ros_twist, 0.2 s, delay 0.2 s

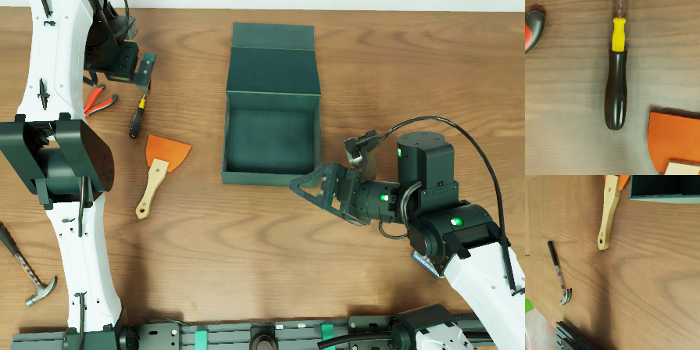R 232 -76 189, 25 82 -52, -1 -54 -84, 97. L 470 267 134, -4 2 -100, -16 -99 -1, 99. Camera 63 29 785, 32 -4 -95, -3 -100 4

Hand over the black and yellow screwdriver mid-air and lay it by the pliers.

right_twist: {linear: {x: 0.000, y: 0.000, z: 0.000}, angular: {x: 0.00, y: 0.00, z: 0.00}}
right_gripper: {position: 0.099}
left_twist: {linear: {x: 0.000, y: 0.005, z: -0.003}, angular: {x: 0.00, y: -0.02, z: 0.00}}
left_gripper: {position: 0.099}
